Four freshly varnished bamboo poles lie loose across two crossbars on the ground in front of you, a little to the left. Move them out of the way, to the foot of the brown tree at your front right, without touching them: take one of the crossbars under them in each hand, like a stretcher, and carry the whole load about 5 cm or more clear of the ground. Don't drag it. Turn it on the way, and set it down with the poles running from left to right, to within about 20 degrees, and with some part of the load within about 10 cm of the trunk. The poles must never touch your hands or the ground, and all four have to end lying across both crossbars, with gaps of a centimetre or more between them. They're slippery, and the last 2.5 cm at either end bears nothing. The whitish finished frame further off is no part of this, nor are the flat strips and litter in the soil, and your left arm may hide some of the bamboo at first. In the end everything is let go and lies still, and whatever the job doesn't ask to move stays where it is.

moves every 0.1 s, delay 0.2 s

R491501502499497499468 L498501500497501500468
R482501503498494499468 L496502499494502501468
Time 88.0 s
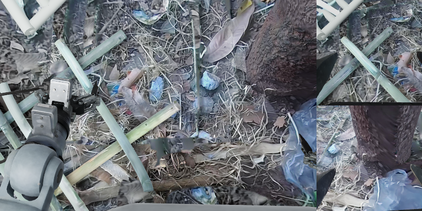C575 R589740298479556580596498527102e615647163 L449741328509559580599502487101e421684180

R468500506498489499477 L493499502493503502477
R459501507497486498494 L492499502491504501493e475499519
R450502507497484497500 L491499503491504502500e465494524
R445502507497482496500 L490499503492504503500
R443503505497481496500 L494501501491505502500
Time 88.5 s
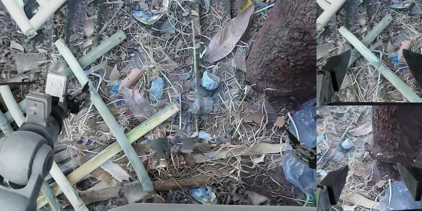C575 R576742300468561573591497542071e620649170 L446743327512570570598501482070e413682187

R444503505497481496500 L491502501490506504500e428457551
R445504502497481495500 L490504500489506504500e439454554
R445504502498481495500 L488504501489507504500
R445505500499481496500 L486505501489507505500
R447506499499481495500 L485505501489506505500
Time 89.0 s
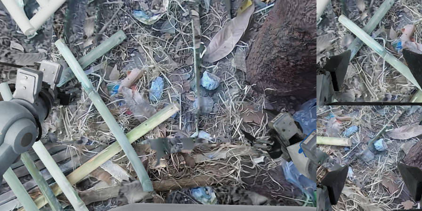C575 R549745302453569555571493570071e626658188 L443744327514583555597500474070e384665210

R449508496499481495500 L486505501491506505500
R448507495500482495500 L486505502492506504500
R450509493500482494500 L489505500492505503500
R449509491500481495500 L486504502493505504500
R451510490501481495500 L488504501494505504500
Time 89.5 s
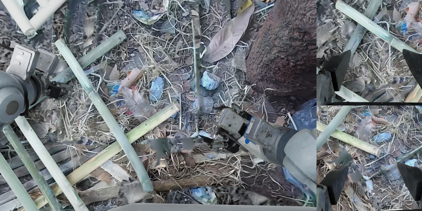C575 R523749300445576535543489590071e622671208 L437747326514592538593501464070e373646233

R452512488501482494500 L486504501494504504500
R452513486501482494500 L487505500494505503500
R452513485502481495500 L485505501495505503500
R454514483502481495500 L483507501494506504500
R455515482502481494500 L483508500493507504500e505475530
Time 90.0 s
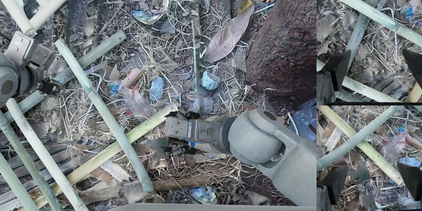C575 R498755295444581517509485598071e610682228 L433750326512596526589501455070e372633247

R456515480503481495500 L475511501493510505500
R457516479504482495500e461513523 L468514501493512505500
R458518476504482495500e458513518 L461520500496515504500
R456517474503482496500 L457525499499517502500
R465516478503484496500 L462524497500513499500e502495506
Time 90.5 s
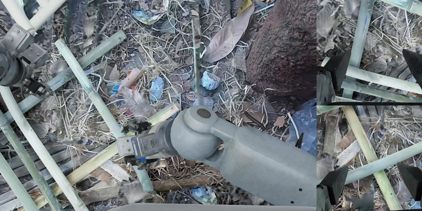C575 R475762287449586504474480595071e594688245 L423756326510599513579500438070e375624259

R472514482503487496500 L469520498502510497500e501496504
R482511488502491497500e477505502 L478512500503507497500
R487507491502494499500e484505496 L484508498502504498500
R495504495 L492504499
R499502497 L496503497
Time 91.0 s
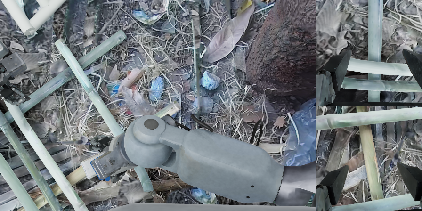C575 R459768278454588497452477585071e578691252 L410765326516598513564500423070e375622261

L499502498
L499501499
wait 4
R493513497500499499480 L503515499500500500486
R487526495501499498480 L507530498500500500486
R490521494501499498486 L506525496499500501490
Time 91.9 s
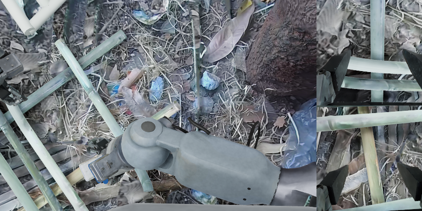C575 R458770277454589497451477584068e576692251 L409766326517598514564500423068e376623261

R492522495 L503524499
R489524499 L503526504
R490525497 L504527502
R496515498 L500515501
R496512499 L500512502
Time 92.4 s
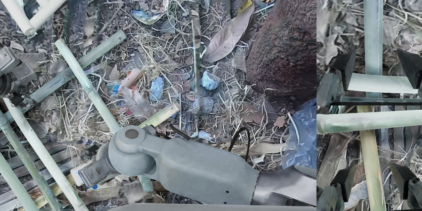C575 R451781276455589498449477583051e568694250 L412780326517598513563500422056e381631267

R494512500 L501513504
R494512499 L503514503e505514501
R496510499 L501511503e504512499
R497508499 L501509501
R497507499 L501507501
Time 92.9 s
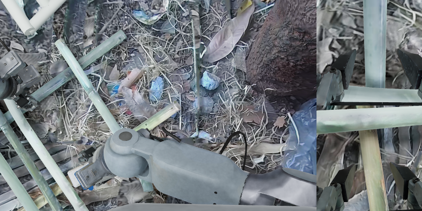C575 R449788276455589498449477583051e564695249 L413786327516598513563500422056e384637270

R497507499 L501507502
R496506499 L502507502
R497506499 L502507502
R498504500500500500460 L501504501500500499460
R499501500500500500460 L500502501500500499460
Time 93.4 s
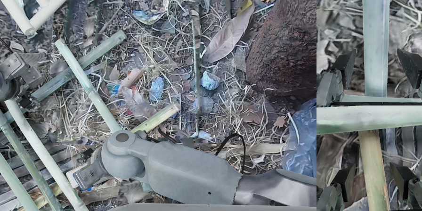C575 R447791276455589498449477583051e561695249 L413790327516598513563500423056e386640271

R499499500500500500461 L499500501500499500460
R499499499500500500468 L501500500500499500469
R499499499500500500468 L501500500500500500469
R499500500500500500468 L501500500500500500469
R499500500
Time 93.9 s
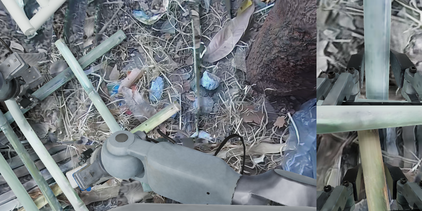C575 R447792276455589498449477583033e560695249 L413791327517598513563500423031e387641271

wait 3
R500499499500495499490
R500499499501490498490
R500498501501493498490 L501499500
R500497502 L501497500
R500493502 L500494500
R499490503 L499490502
R497486504 L499487505
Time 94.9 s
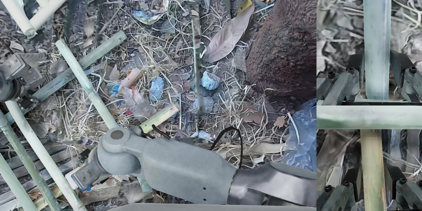C575 R447792275458591494442478578032e559694252 L414791326517598512564499423031e386640271

R495483505 L499486507
R494482505e505496510 L499487506
R494482505e504496510 L499487507
R494483506 L500487507
R494483505 L500487507500500501490
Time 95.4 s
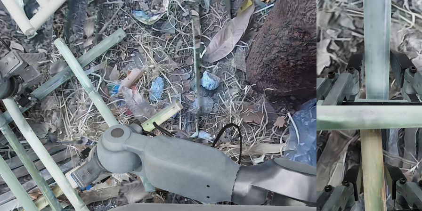C575 R449788275459591494442479579032e561693254 L414786327516598512564499423031e384637269

R495482506 L500486507
R495482507 L500486508
R494482508 L499486509
R494482508 L499487509
R494481509 L499487509
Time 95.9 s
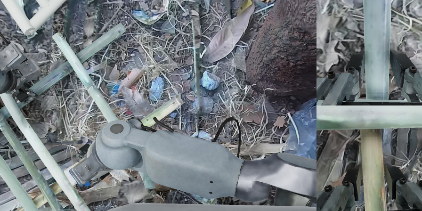C575 R449783277460591494441479578032e562692256 L414781329515598512564499423031e383634269

R494481510 L499487510
R494482510 L499487510
R495483510 L499487510
R495485508 L500489508
R494487507 L500492508
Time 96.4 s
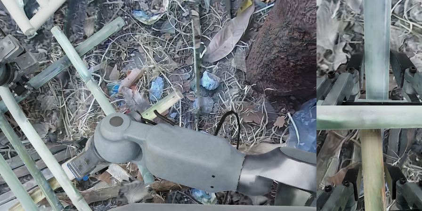C575 R448778279459591494441479578032e563691258 L414776331515598512564499423031e382631269

R495490505 L500495506
R495491505 L500496505
R495492504 L500496504
R495492504 L499496504
R495492504 L499498503
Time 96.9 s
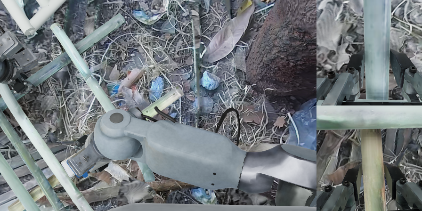C575 R449776281459591494441479578032e563691259 L414774332515598512564499423031e382630269

R495492504 L499498503
R495492504 L499498503
R496494503 L499498503
R497497501 L500498503
R498498500 L500499502
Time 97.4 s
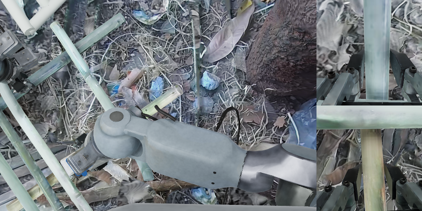C575 R448775281459591494442478578032e563690260 L414774333515598512563499423031e382630269

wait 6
R500500501 L501499502
R502500502 L501499502
R506500505500498500490 L503500504500499501490
R510501508 L505500505500498501490
R514501511500497500490 L508500506500497500490
R517501512500496500490 L508500505500496500490
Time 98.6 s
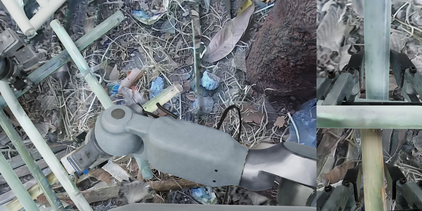C575 R448774283458590494441478577032e564690260 L414773334515598512564500423031e382630269

R521501515501496500490 L510501504500495500490
R524501517500495499490 L512502502499495500490
R528501517500493499490 L515502500499494500490
R531501519501493500490 L516502499500492500490
R535502519500492499490 L519502494499491499490e502499504
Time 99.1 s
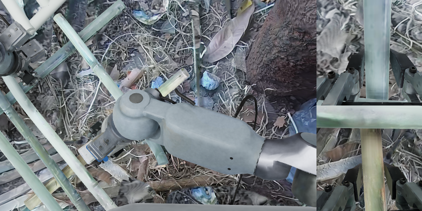C575 R458774288458590490434477572032e571687264 L418773338513598514571501430031e383631271

R536502516500490499490e521485514 L520502489499491499490e502498504
R536501516501490499490 L518501485499491500490
R540503515501489499490 L520501481499490500490
R540503509500488499490 L522502475499489500490
R540503507500488498490 L524502471499488499490
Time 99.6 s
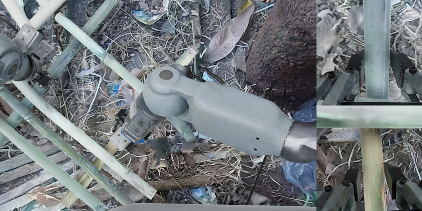C575 R474773295460590483422476558032e581681269 L426773335511598517583501444031e384632271

R540504505500488498490 L525502467499488499490e497502494
R538503505500488499490 L526501466499489499490e498502495
R528503503500493499490 L520501473499494500490
R526503502500493499490 L519501473499493499490
R528502498499490499490 L520501470499490499490
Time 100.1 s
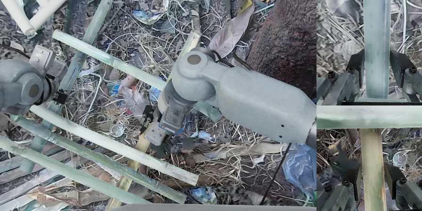C575 R491774297465590475411476540032e590675272 L435773322507598519593501464031e382634267

R526502500500492498490 L521501470499492499490
R526503500500492499490 L522501469499493499490
R527502497500491499490 L522501467499491500490
R522503498500494499490 L519501472499494499490
R521503498500494499490 L521501472499495499490
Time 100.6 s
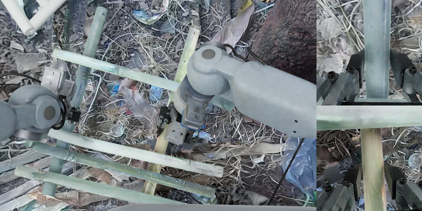C575 R502774295469590469406476524032e595671273 L442773310503598520598501480031e381637265

R522502496500492499490 L520501472499492500490
R522502497500493499490 L523501470499494499490
R518502497500494499490 L520501474499496499490e502513494
R512503498500496499490e504490507 L513503481499497499490e502511494
R509506499e502490508 L510505487
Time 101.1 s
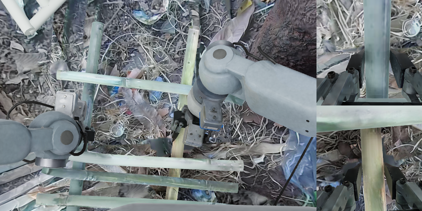C575 R511774293474590466403477512032e599669273 L450773298501598520600501493031e382642264

R508512501 L506510492
R507518501 L504516495
R505524499 L501523495500500500490
R504525497 L500524495
R505519498e493498506 L500518494
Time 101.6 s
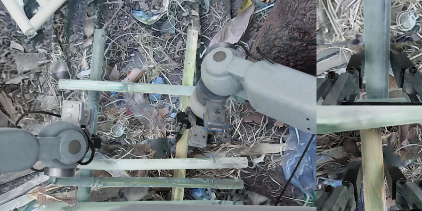C575 R513778294475591466403477509032e598667275 L453778295501598520600500495031e384646263

R505516499e494495509 L500514495
R506514502 L500514496
R507514502 L501513495
R506511500 L501510494e502509495
R505510498e496496506 L500509494e502508495
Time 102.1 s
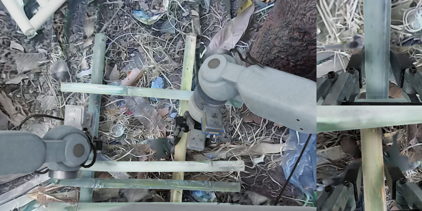C575 R513786293475590465403477509032e595668277 L453785295501598521600500496031e387650264

R505510498e495494508 L500509495500500500490
R506510501 L501509496
R507508503 L502506495
R506507502 L501505494
R505507500 L501506495
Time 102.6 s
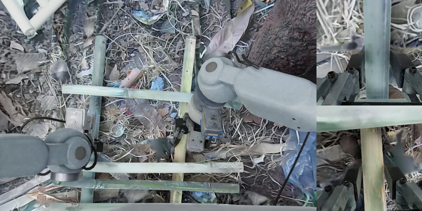C575 R513789293475590465403477509032e593667279 L453789295501598521600500496031e388653263

R505506499e497495506 L501505495
R506504498e498494506 L501503495
R507503501 L502502495
R506503502 L502502495
R505503502 L501501496
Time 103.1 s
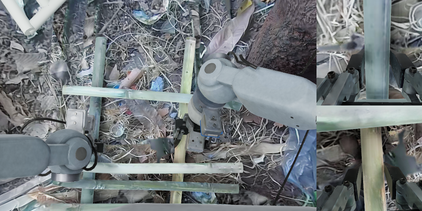C575 R513791292475590465403477509032e591666280 L453790295501598521600500496031e388654263

R505503502 L500501497
R506503502 L500500499
R506503502
R506503502
R506503502
R506503502
R505502501
R504502501
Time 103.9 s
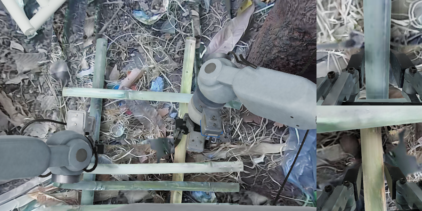C575 R513791292475590465403477509032e591666280 L453791294501598521600500496031e388654263

R503501501
R503501501
R503501501
R503501501
R503501501
R502501500
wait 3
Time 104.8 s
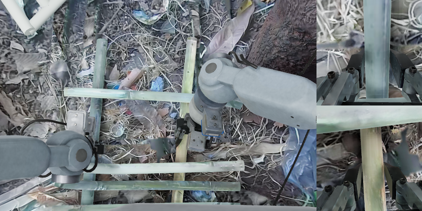C575 R514791293476590465403477509032e591666280 L453791294501598521600500495031e388654263

R501500500500500500519 L500500500500500500519
R501500500500500500519 L500500500500500500519
R500500500500500500517 L500500500500500500517
R500501498500500500506 L500500500500500500506
R500501498
hold
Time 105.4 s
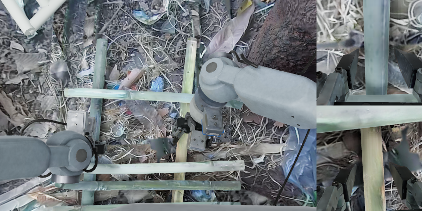C575 R514791293476591465403478509049e592666281 L453790294501598521600500495049e388654263

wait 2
R502490501 L500490498
R503480504 L500479497
R504469511 L501467496
R504463512 L503461496
R505460513e515473510 L504459495
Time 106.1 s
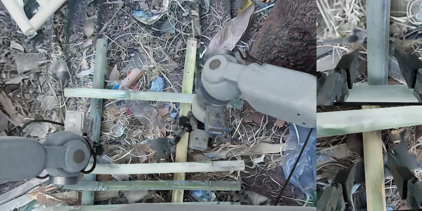C575 R515786294476590465403478510050e595663281 L452785292501598521600500496049e386651262

R505459512e514472511 L504458495e485484484
R505476508 L504474498e491492488
R502493502 L505491500
R500501498 L501500498
hold
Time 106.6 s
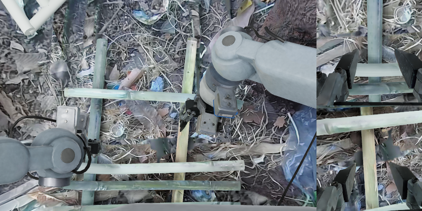C575 R518770299475591466403477510050e601653284 L453769291501598521600500496049e379644257

hold
hold
hold
hold
hold
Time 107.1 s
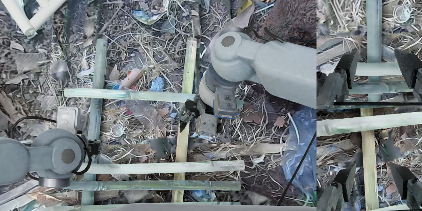C575 R518770299475591465403477509050e601653284 L453769290501598521600500495049e379644257

hold
hold
hold
hold
hold
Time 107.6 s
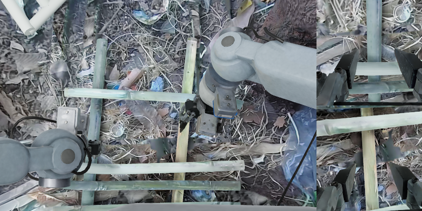C575 R518770299476591465403477509050e601653284 L453769290501598521600500495049e379644257

hold
hold
hold
hold
hold
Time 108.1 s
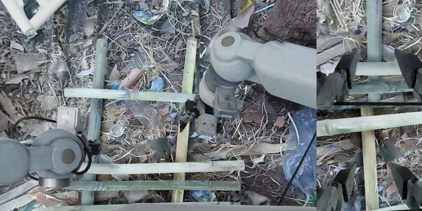C575 R518770299476591465403477509050e601653284 L453769290501598521600500495049e379644257

done
